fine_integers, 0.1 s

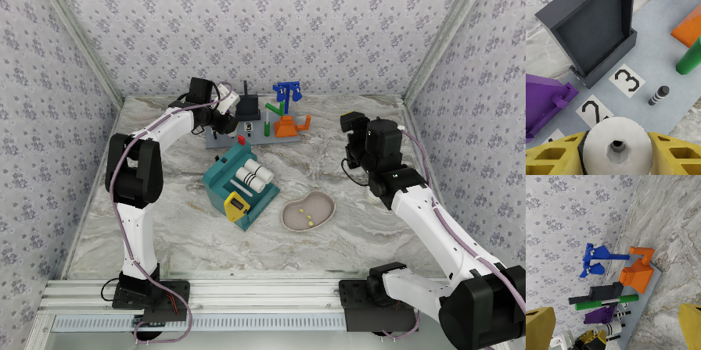R 371 -230 244, 89 12 -44, -39 -30 -87, 80. L 540 116 108, 52 -42 -74, -65 -76 -2, 36. Camera -112 -3 855, 50 1 -86, 0 -100 -1
37099,-23035,24375,-18244,12269,-10155,7974,53979,11576,10777,25621,-9615,9995,3559

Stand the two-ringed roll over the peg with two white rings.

37107,-23033,24392,-18262,12260,-10160,8016,54084,11956,9289,25907,-9381,9536,0
